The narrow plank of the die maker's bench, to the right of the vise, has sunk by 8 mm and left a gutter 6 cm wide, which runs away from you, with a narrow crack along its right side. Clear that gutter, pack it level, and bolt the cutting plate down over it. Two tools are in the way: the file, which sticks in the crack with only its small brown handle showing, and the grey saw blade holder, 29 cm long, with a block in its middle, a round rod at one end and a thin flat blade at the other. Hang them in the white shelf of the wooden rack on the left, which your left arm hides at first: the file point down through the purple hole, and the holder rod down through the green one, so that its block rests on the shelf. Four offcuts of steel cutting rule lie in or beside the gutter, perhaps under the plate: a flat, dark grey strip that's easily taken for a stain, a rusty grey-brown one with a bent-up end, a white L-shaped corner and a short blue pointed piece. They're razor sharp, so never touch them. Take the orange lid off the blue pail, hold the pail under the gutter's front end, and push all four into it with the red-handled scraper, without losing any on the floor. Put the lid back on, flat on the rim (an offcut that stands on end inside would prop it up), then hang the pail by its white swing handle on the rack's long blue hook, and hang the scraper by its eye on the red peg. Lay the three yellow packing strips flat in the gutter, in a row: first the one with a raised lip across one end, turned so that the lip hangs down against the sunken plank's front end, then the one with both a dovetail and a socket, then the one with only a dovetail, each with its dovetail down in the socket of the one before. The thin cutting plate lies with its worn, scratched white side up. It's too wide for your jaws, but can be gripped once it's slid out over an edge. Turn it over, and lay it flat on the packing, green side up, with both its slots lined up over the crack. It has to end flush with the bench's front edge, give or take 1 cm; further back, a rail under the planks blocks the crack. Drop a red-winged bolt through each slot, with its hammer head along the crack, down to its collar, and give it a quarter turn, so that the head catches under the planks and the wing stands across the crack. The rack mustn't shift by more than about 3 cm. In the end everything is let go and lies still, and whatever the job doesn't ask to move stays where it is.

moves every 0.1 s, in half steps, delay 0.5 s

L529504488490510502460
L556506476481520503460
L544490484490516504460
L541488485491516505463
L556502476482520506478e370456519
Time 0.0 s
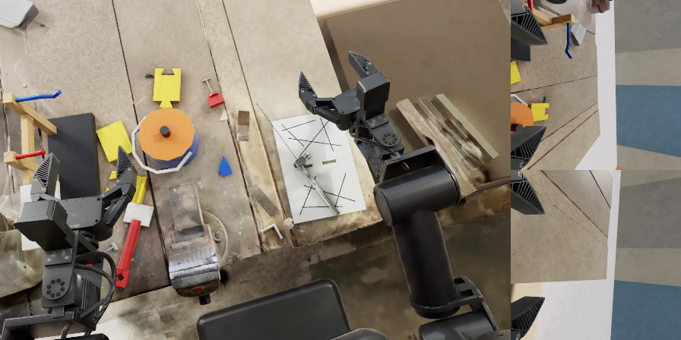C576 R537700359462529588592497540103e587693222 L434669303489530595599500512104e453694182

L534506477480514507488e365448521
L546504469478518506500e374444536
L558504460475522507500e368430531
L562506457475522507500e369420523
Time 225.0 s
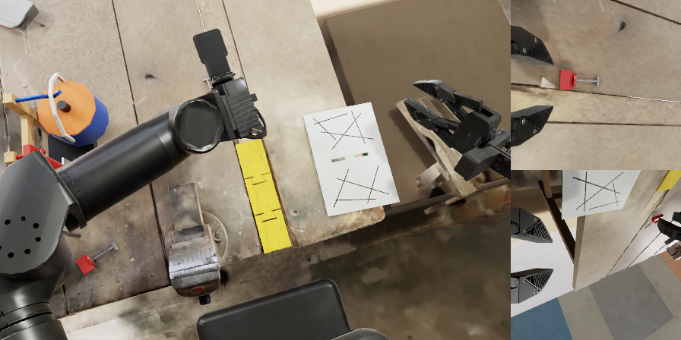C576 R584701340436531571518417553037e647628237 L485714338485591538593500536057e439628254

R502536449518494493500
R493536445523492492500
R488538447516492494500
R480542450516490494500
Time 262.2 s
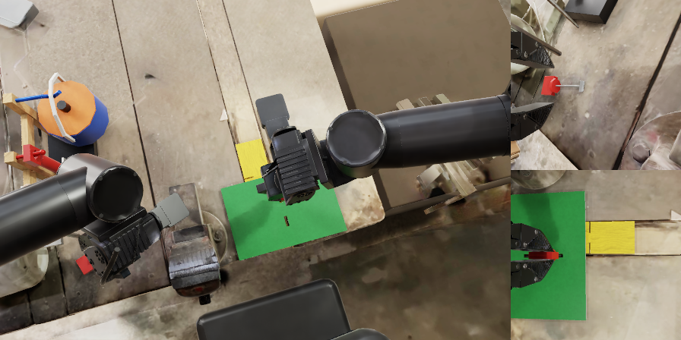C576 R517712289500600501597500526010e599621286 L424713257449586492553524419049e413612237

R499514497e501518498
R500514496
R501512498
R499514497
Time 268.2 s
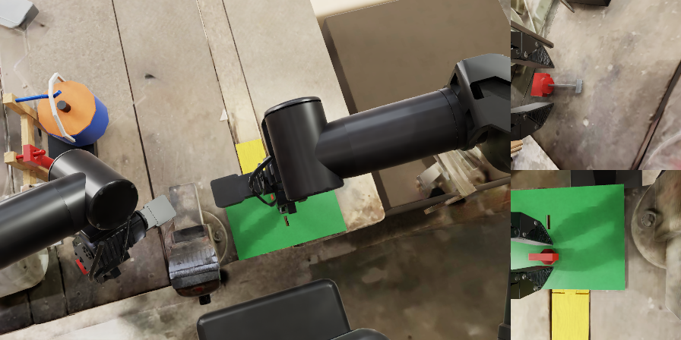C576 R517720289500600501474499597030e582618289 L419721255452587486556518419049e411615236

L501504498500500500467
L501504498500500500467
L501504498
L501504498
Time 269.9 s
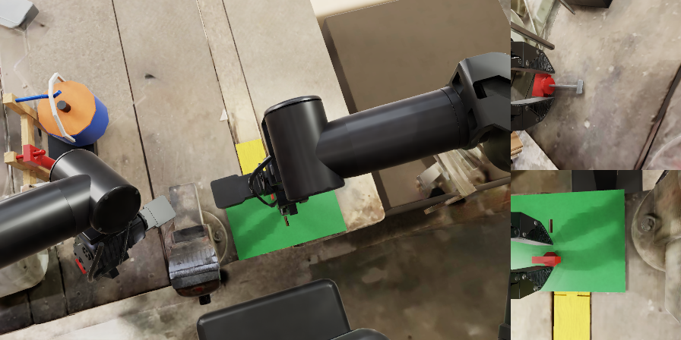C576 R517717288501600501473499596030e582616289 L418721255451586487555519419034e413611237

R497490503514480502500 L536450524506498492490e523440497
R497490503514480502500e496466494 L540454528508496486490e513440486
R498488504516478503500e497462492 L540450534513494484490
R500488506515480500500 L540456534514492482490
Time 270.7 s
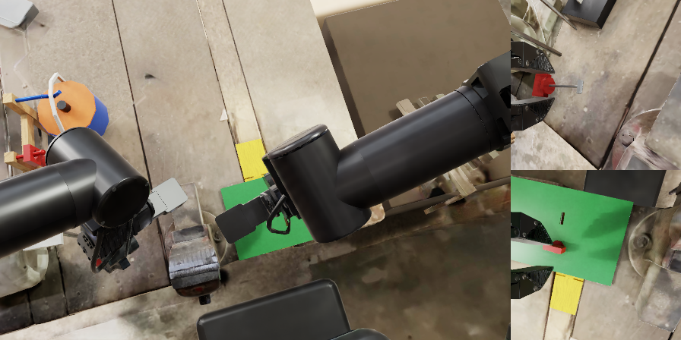C576 R515707290492597523448477582030e583602287 L431705261461592490560516422034e418593236

R499484502523470503500 L535474526518482468490
R499484502523470503500 L535478526518482468490
R497486501522470500500 L534480523516480468490
R497486501523470501500 L533482520516478468490
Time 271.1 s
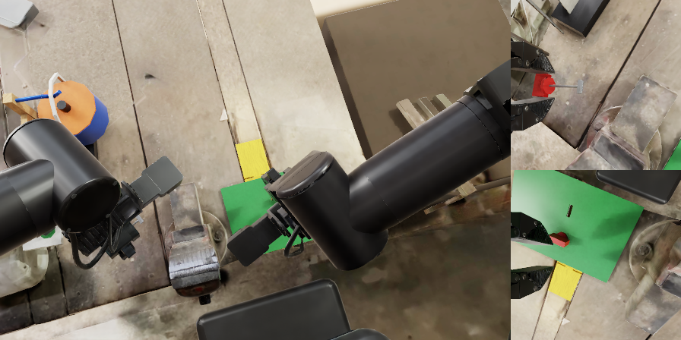C576 R513705292486593533436465569030e583598286 L439699265479598496568512428034e412590228

R498486504523470503500 L533484518513476469490
R502488501522470500500e483462484 L533484518513476469490
R502488505523472501500e476462485 L533486520512476471490
R500486504523470501500 L532490518512474471490
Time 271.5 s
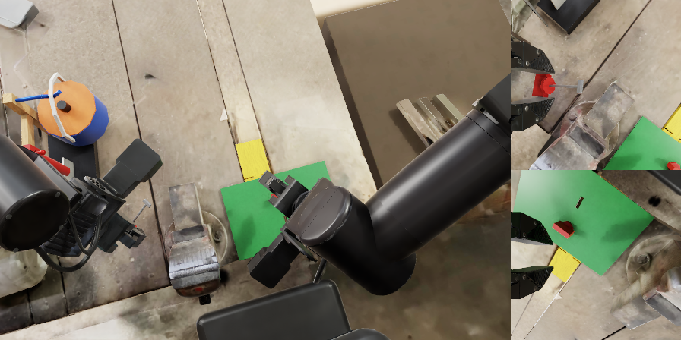C576 R512701292473585545423453543030e583592284 L447694271504600508580502440034e403593215

R503488503523470501500 L532492518510474472490
R502488505523472501500 L531494513508474471490
R503490503523472501500 L531496515505472472490
R500488504523470501500 L531498513503470473490
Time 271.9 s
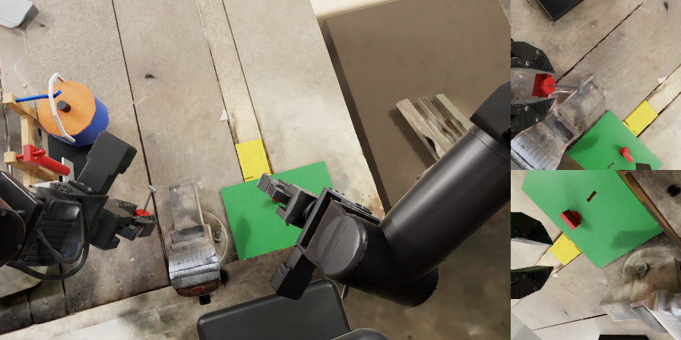C576 R509697293459575551419444516030e580587282 L454691276523595520588488454034e397599205

R505490504522472499500 L531500513502470475490
R503488508524472499500 L532502511500470474490
R502488505523472501500 L534504512496470474490
R502490505523472501500 L534504512493470475490
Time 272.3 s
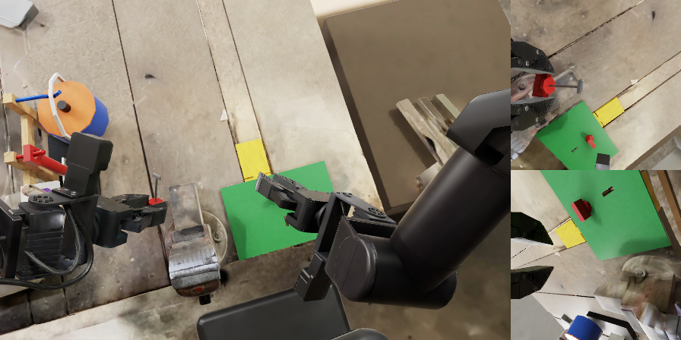C576 R508694293447566553419441492030e575582280 L460689280535588531591475468034e393605198

R503492503523472501500 L534506512492470477490e497526501
R502492505523472501500 L534508512490472476490e498524506
R502494505522472500500 L537508511487474475490
R500492506523470501500 L534508512483474478490
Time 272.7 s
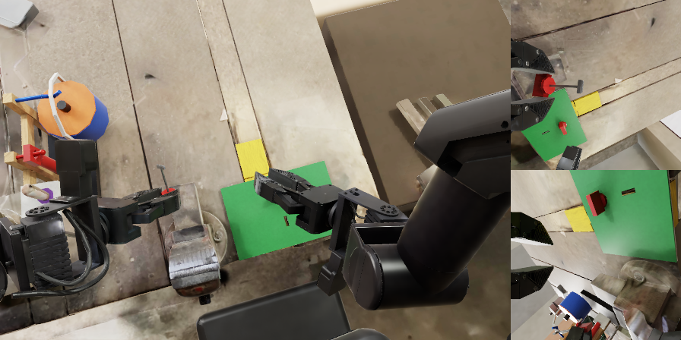C576 R506690294432554550427444461030e566581279 L467688285543579543589456491034e392612193

R504498506513484499500 L533506514481476479490
R512506507 L535506515479476478490
R502502501 L532508516480478476490
L533508514480480476490
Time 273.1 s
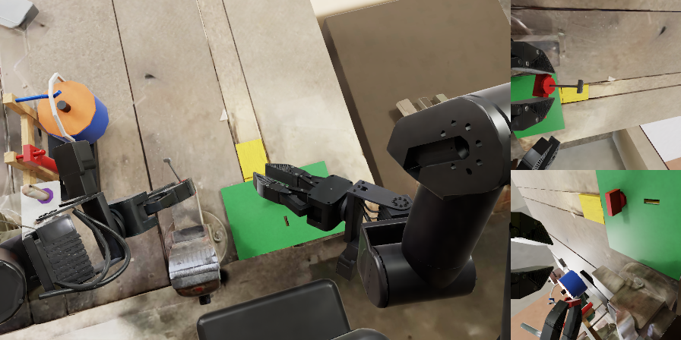C576 R505687294420544542440450438030e560584279 L473688288547574548580441514034e392615195

L530508517479482474490
L530506517481484473490e506526522
L525508517482484471490e503536514
L528512512481484468490
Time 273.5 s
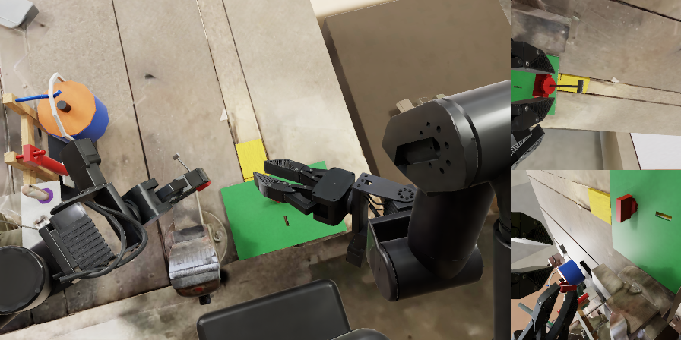C576 R506687294418542538444454431030e558585279 L480689292551573545564432537034e393616200

L526514511482486466490
L526518506481486464490
L513522499485490474490
L515522500486490472490e521596472
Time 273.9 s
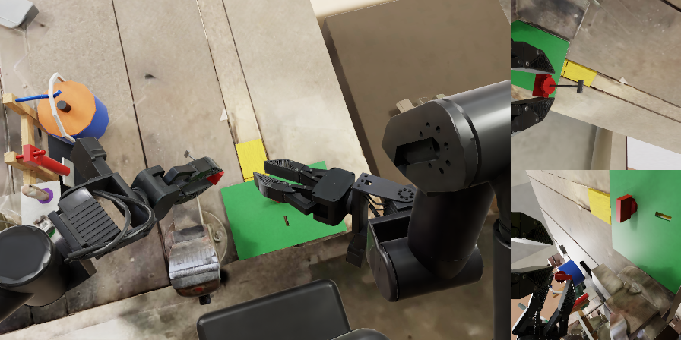C576 R506687294418542538444454431030e558585279 L485690295560568543544428554034e394621204

L517518501487490475490
L520516500487490475490
L514512497491494485490
L511510500493494486490
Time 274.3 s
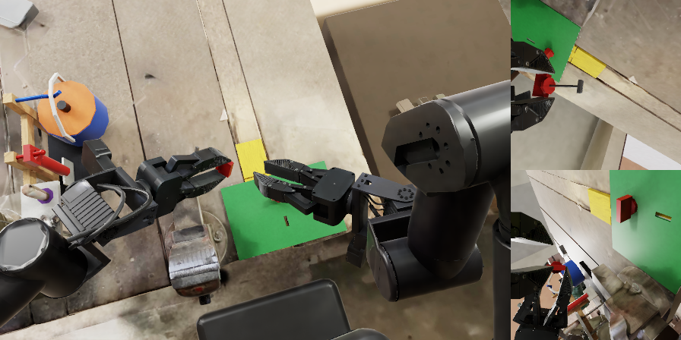C576 R506687294418542538444454431030e558585279 L489690298569560542526426562034e395638202

L511504505494494484490
L515506506491494479490
L514506504491494481490e538564481
L508506501494496489490
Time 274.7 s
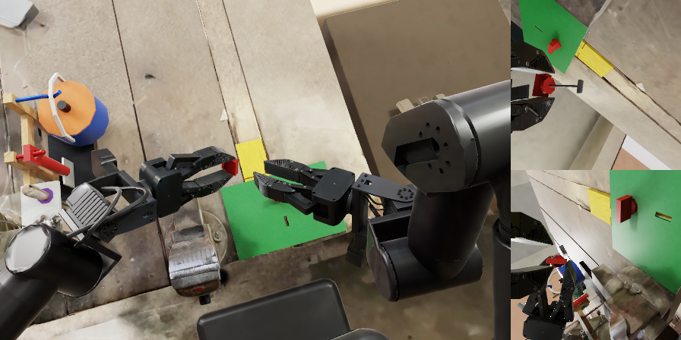C576 R506687294418542538444454431030e558585279 L492692299574552542512428569034e400653198

L504502500
hold
hold
hold
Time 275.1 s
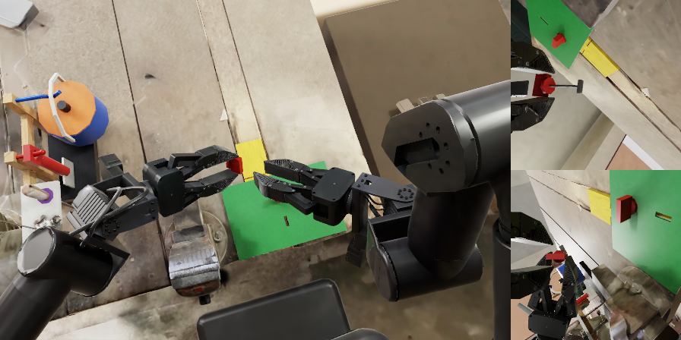C576 R506687294418542538444454431030e558585279 L494693300578546542501431572034e404661196

hold
hold
hold
R483510510
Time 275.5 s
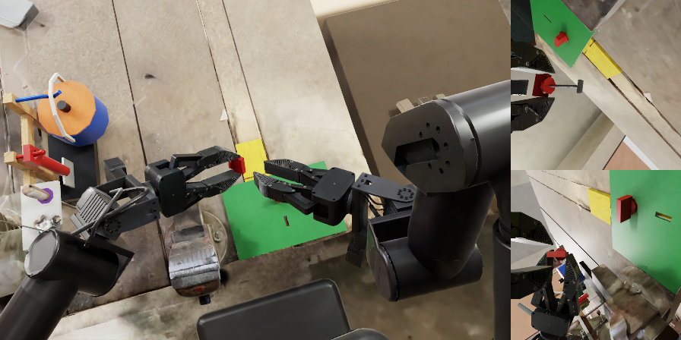C576 R506687294418542538444454431030e558585279 L494693300579545542499432573034e406664195

R468518519
R469516517
R475512513
R478512510
R482510507
R485508505
R488506503
R487506505
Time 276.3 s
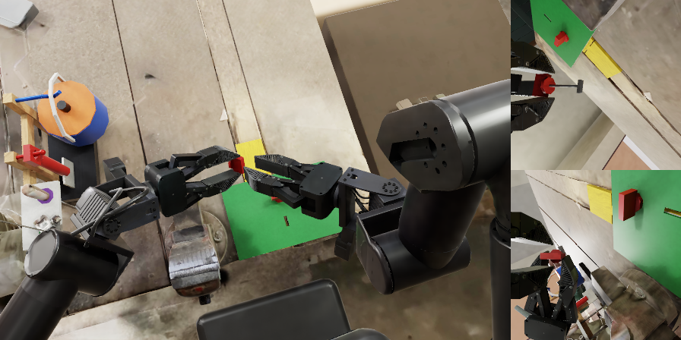C576 R501690298418542539444454431030e557587280 L494693300579545542499432573034e406665195

R487508505
R486508503
R491506501
R496502498500500500471
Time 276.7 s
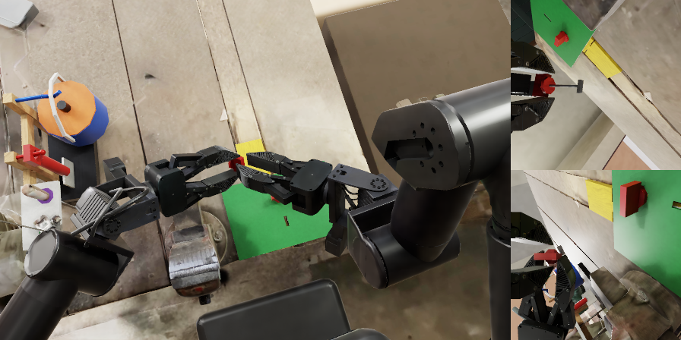C576 R497691300418542539444454431030e557588280 L494693300579545542499432573034e406665195

R500500500500500500471e511504505
R499500497500500500480e511504505
R503502499499500502492
R502502501499500502492
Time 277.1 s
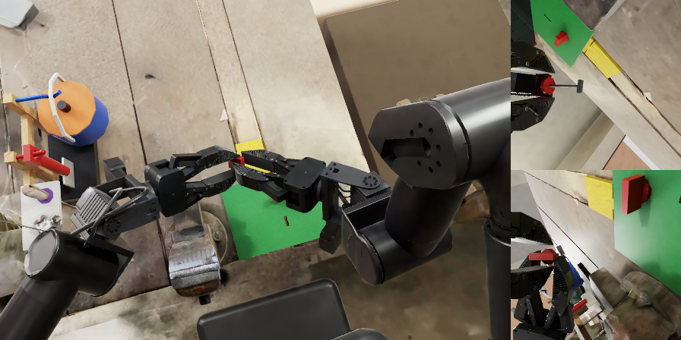C576 R495693300418542539444454431030e557589281 L494693300579545542499432573034e406665195

R502500501500500500492
hold
hold
hold
